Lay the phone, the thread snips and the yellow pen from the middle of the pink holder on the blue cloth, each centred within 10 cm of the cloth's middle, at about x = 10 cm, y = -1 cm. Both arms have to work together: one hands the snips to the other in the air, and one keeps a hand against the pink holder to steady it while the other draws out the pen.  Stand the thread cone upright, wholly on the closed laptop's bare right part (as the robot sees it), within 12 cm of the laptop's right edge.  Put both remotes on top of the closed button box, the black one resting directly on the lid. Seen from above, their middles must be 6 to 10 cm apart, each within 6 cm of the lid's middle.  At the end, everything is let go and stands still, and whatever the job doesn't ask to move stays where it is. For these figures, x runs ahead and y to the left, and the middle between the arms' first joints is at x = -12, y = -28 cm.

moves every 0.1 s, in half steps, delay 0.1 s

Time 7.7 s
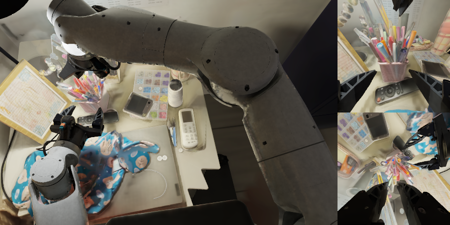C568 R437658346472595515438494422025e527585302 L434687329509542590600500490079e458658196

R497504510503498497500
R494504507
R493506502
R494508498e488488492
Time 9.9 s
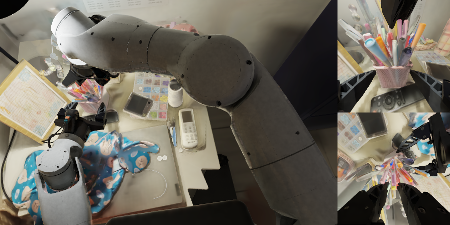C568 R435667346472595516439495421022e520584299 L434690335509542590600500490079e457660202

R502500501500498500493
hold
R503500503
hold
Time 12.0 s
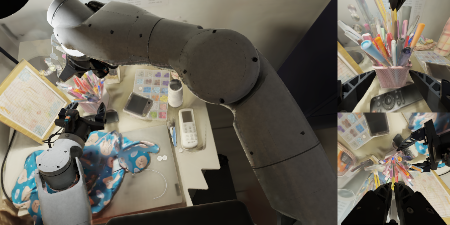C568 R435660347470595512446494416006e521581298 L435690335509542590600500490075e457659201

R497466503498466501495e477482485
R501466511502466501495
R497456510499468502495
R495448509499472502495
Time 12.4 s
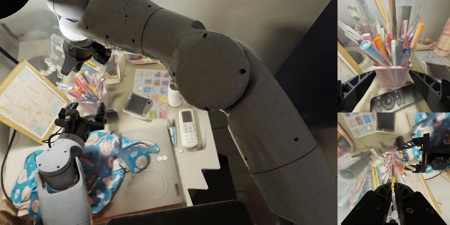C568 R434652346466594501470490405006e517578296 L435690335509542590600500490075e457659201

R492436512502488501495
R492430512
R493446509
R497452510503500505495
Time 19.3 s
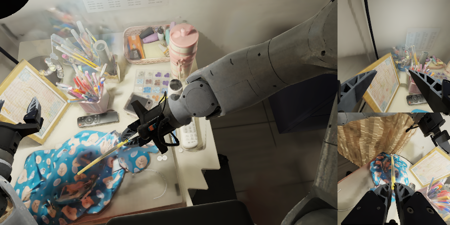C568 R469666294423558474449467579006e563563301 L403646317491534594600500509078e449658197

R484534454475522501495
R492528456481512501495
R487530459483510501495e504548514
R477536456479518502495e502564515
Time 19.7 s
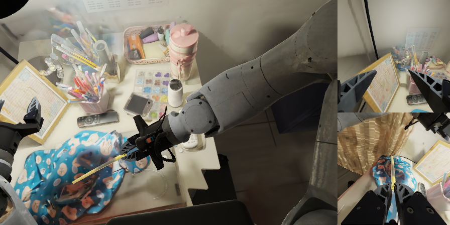C568 R467672286419554476458478588006e563571303 L403646317491534594600500509078e449658196

R482534455480516503495
R475534455483512501495
R463540456483512501495
R457544452483512501495
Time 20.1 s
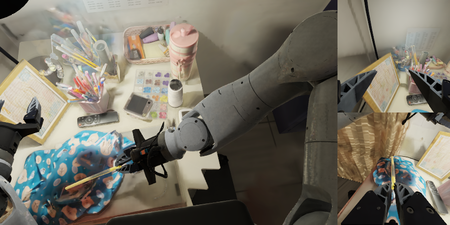C568 R462679279416550479469489594006e561582306 L403646317491534594600500509078e449658196

R473528469489508501495
R474526474492504500495e489548501 Le490496493
R469528479494506500495e485552500 Le490496493
R466528474491506502495
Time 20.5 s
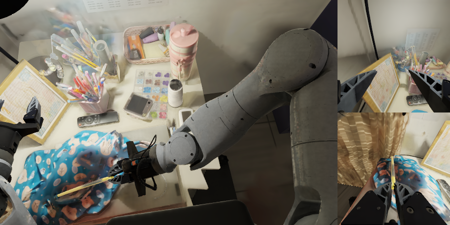C568 R456686273415548480475495597006e557592307 L403646317491534594600500509078e448657196

R473524478491504502495
R480516484496504501495
R486514490
R491516493
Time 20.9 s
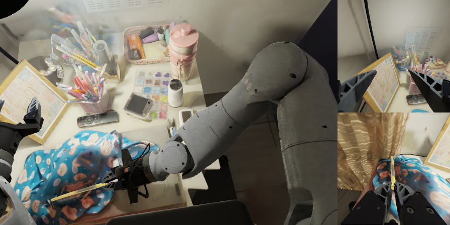C568 R451690269414547481478499597006e553599306 L403646317491534594600500509078e448657195

R494516500
R494512498
R495510496
R497510497
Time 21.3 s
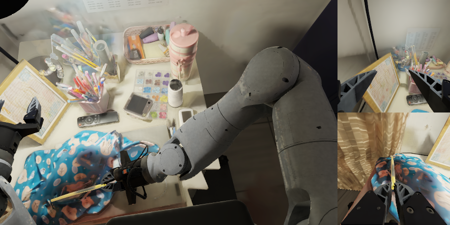C568 R450693269414547481478499598006e551602306 L403646317491534594600500509078e448657195

R497510497e505516497
R497510497e505516497
R496506499 Le490496493
R498502501498502499521 Le490496493
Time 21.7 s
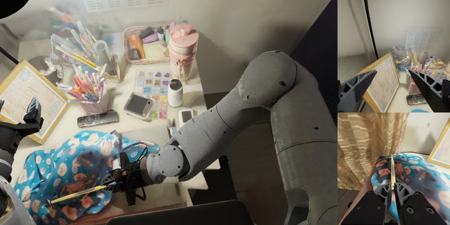C568 R449695269414547481478499597006e551605305 L403646317491534594600500509078e448657195

R500500500498502499521
R500500500500500500515
hold
hold
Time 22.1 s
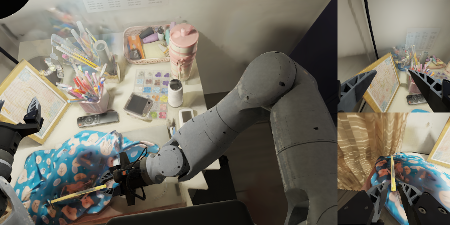C568 R449695269414547481478500598025e551605305 L403646317491534594600500509078e447657194

hold
hold
hold
hold
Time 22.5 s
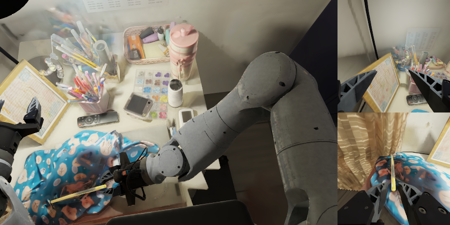C568 R449695269414547481478500598025e552604305 L403646317491534594600500509078e447657194

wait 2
R512482501
R526464503
R533462522501504496540
R535472537501510490540
R530484556503516482540
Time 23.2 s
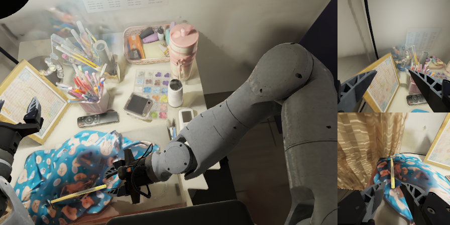C568 R454690271415549483480501598048e557599306 L403646317491534594600500509078e447657194

R524492567504518478521e534466499
R514490552504514487509e528480498
R512490551502514486500
R520496562502518480500
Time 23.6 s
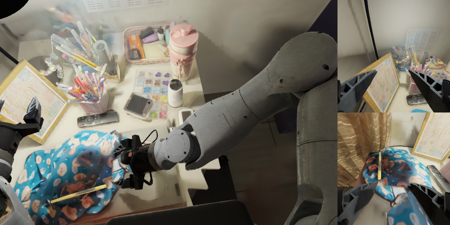C568 R459689282421561493492501600078e562593306 L403646317491534594600500509078e447657194

R512490553504514487500
R514492552504514485500
R520496562504518480500e513486498
R512492553504514487500e513492498
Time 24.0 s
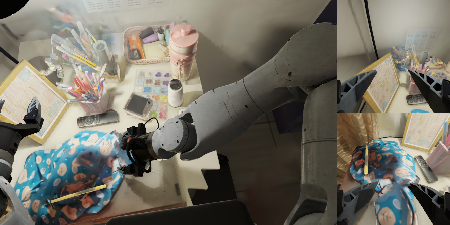C568 R463689293430571502503500600078e563588306 L403646317491534594600500509078e447657194

R511492555502516486500
R519496566502518480500
R511492555504512485500
R512492553504514485500
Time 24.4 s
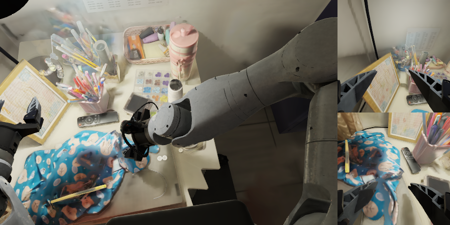C568 R467689305440580511515498599078e564585306 L403646317491534594600500509078e447657194

R517496563504518480500e496496501
R509492555504514485500e498500501
R510494551502514486500
R517498557503516482500
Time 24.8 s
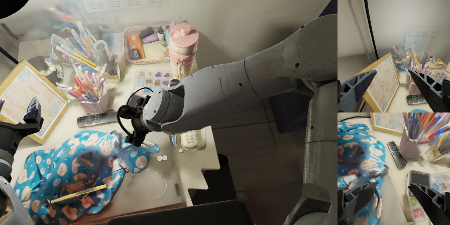C568 R471688316453586518525493597078e563583306 L403646317491534594600500509078e447657194

R511494555504514485500
R508494544503512488500
R509496540503510488500
R507496535503508488500
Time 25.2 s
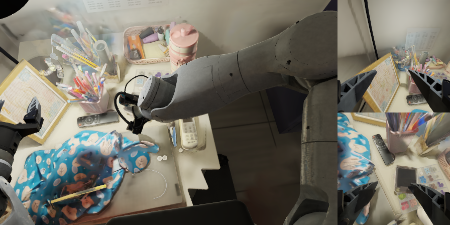C568 R474688325465591523533489594078e559582306 L403646317491534594600500509078e447657194

R504494530503508490500e491506502
R504496524502506494500e496508501
R501500511
R502506509501502498500
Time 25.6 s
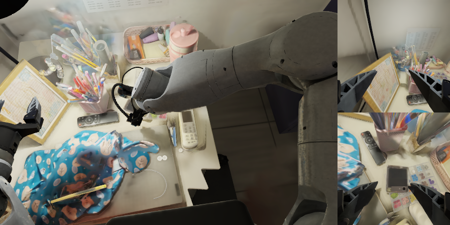C568 R475687331471592526537485592078e557582306 L403646317491534594600500509078e447657194

R500508506
R500510506499502498500
R501510504
R498510506501502498500
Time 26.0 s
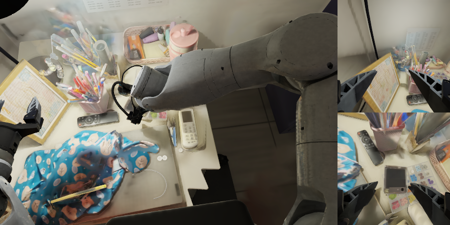C568 R475688333472592526538485591078e556583306 L403646317491534594600500509078e447657194

R499510504
R499508504501502498500
R501506502
hold
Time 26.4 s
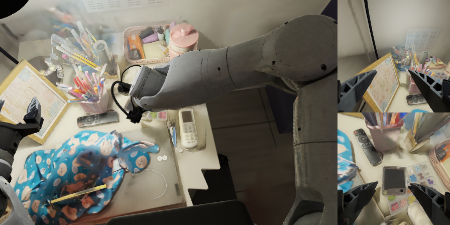C568 R475690334474593527539484591078e555584306 L403646317491534594600500509078e447657194

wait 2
R497512503501498498500
R491522508
R490526507
R492526506
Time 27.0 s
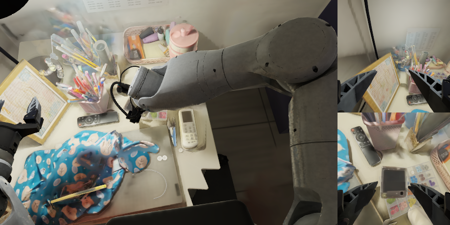C568 R474693335474593527538484591078e553586307 L403646317491534594600500509078e447657194

R492526506
R494524507
R496514505
R500506506
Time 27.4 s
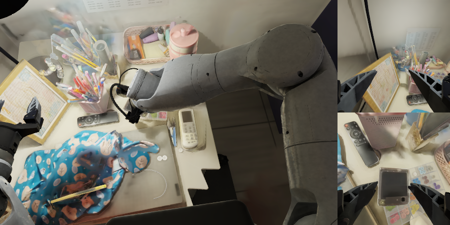C568 R473697336475593527538484591078e550589307 L403646317491534594600500509078e447657194

R500502508
R502502509
R501504504495498503500
R501506504490498505500
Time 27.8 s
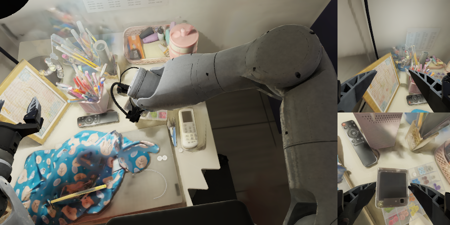C568 R473698337474593526538485591078e550590307 L403646317491534594600500509078e447657194

R503508505486500506500
R503510505483502508500
R504510507486502504500e513518499
R504508507491502504500e510518501
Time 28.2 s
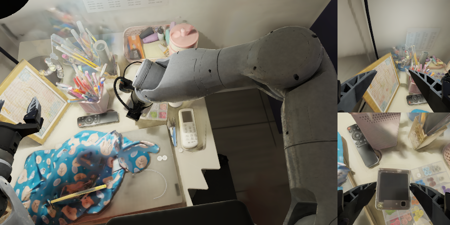C568 R473700337470594516538497593078e551591307 L403646317491534594600500509078e447657194

hold
hold
R499500502500500500460
R499500502500500500460
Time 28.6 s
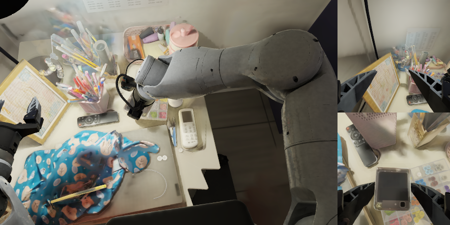C568 R473700338469594513538500592077e552593307 L403646317491534594600500509078e447657194

R500500500500500500460
R500500500500500500460
R500500500500500500460
R500474500
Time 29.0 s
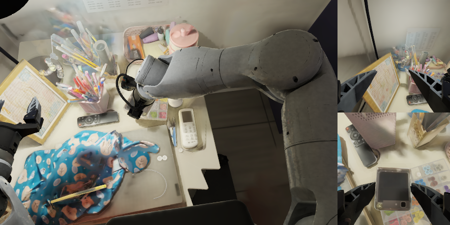C568 R473700338469594513538500592075e553592307 L403646317491534594600500509078e447657194

R500448500
R497432503
R496434505
R497460503
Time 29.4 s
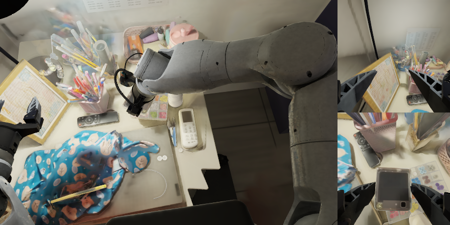C568 R474692337469594513538500592075e555588307 L403646317491534594600500509078e447657194

R496482505e508500500
R498496501e506506500
hold
hold
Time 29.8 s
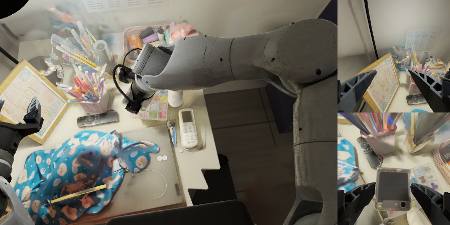C568 R474689338469594513538500592075e556587307 L403646317491534594600500509078e447657194

R498496501
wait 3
R483500479500496500490
R465500455500492500490
R452502434500490500490
R453504432500490500490
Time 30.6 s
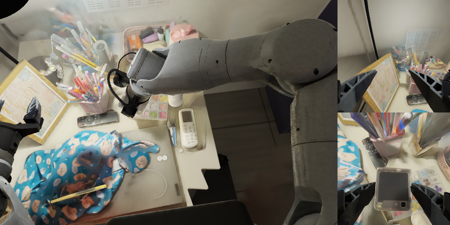C568 R469688333468594513536499593075e554587307 L403646317491534594600500509078e447657194

R455504433498490501490
R454504435498490501490
R454504437500490500490
R454504435500490500490
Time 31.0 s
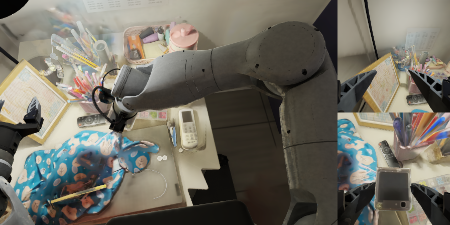C568 R461689321468594511530499595075e548588307 L403646317491534594600500509078e447657194

R452504434498490501490
R452504434498490501490
R454502437498490501490
R454502435498490501490
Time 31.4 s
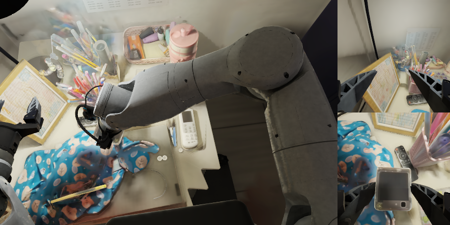C568 R451689309467594509524499597075e541590306 L403646317491534594600500509078e447657194

R456504437500490500490
R456504437500490500490
R458504442500490500490e463520490
R464506450498492499490e470520489
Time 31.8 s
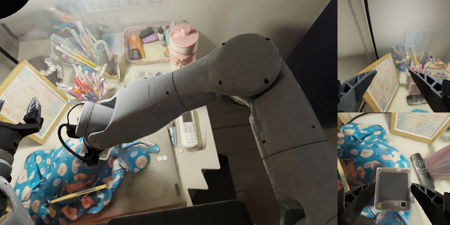C568 R443689297467594507518499598075e533592304 L403646317491534594600500509078e447657194

R470506458498494501490
R478504467
R482504474500496500490
R488510482
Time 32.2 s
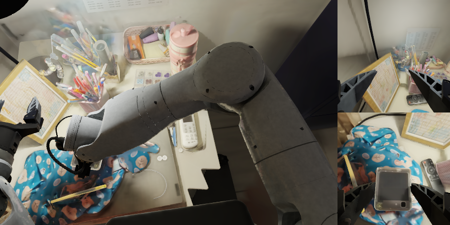C568 R437690290466594505514500599075e528594302 L403646317491534594600500509078e447657194

R495516490
R499518496
R499516496
R499514496
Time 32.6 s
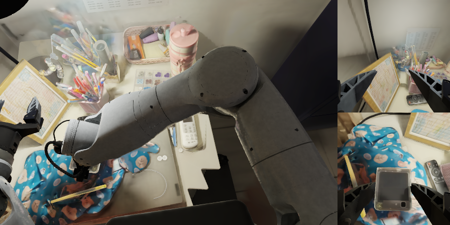C568 R436692289466594505513500599075e526596301 L403646317491534594600500509078e447657194

R500514494
R499514496
R499514496
R501510496
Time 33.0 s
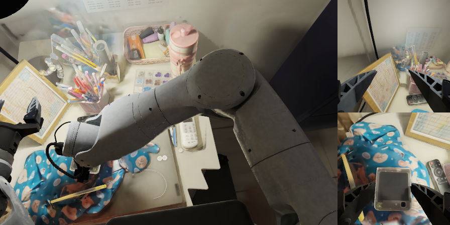C568 R436694289466594505513500599075e525597301 L403646317491534594600500509078e447657194

R501506496500500500514
R499502496
R499502496
R502502494
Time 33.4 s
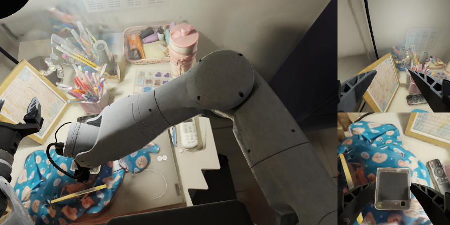C568 R436695289466594505514499599078e525597301 L403646317491534594600500509078e447657194

R502502494
R501502496
hold
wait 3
R509480498
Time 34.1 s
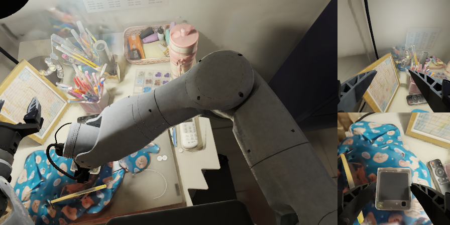C568 R436695288466594505513499599078e525597301 L403646317491534594600500509078e447657194

R515460498
R523446509
R529446515501502502500
R541456531502504507500
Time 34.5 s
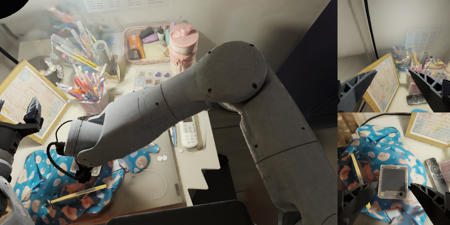C568 R440688288466594504514500599078e530593303 L403646317491534594600500509078e447657194

R549464541504506509500
R554470545504508509500
R554474543504508507500
R556476543504508507500
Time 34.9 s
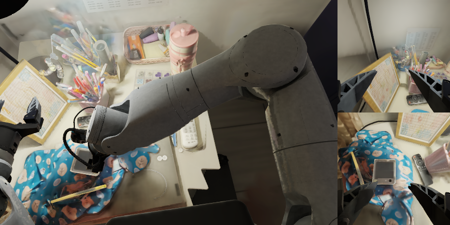C568 R449681294461592507518500598078e544589306 L403646317491534594600500509078e447657194

R556474545505508510500e584500503
R558476546504508509500e590504499
R559478542502508509500
R558480544504508509500
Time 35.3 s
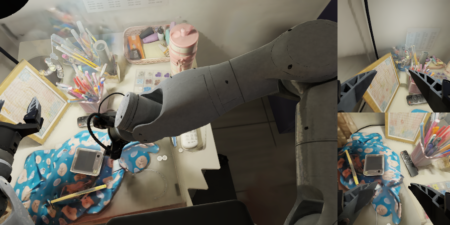C568 R461677303455589512523499597078e560587306 L403646317491534594600500509078e447657194

R558480546504508509500
R560480544504508507500
R560478546504508507500
R558480546504508509500e579508471
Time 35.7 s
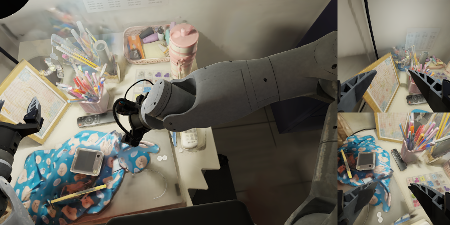C568 R472673311450585515528499596078e576586303 L403646317491534594600500509078e447657194

R559480548505510510500e578512466
R559482542504510509500
R559482542502510509500
R562482547504510507500
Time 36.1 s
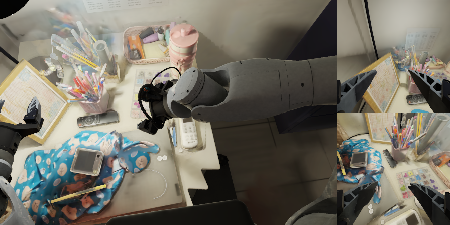C568 R484669319446581520533499594078e590586296 L403646317491534594600500509078e447657194

R559482548504508507500
R560492546504508509500e554514455
R563502549505510510500e553522455
R562508545504512509500
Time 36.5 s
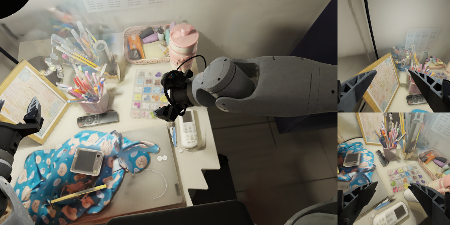C568 R495667328441577525538499593078e601587288 L403646317491534594600500509078e447657194

R557514541502510507500
R550520535500508506500
R542522529501506504500
R535518524501506502500
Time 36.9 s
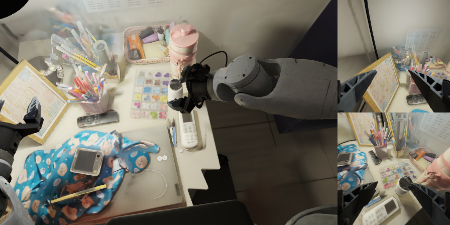C568 R505669335438573529543500590078e608590282 L403646317491534594600500509078e447657194

R527514520
R519510514501502502500
R513510514e504512493
R509512511
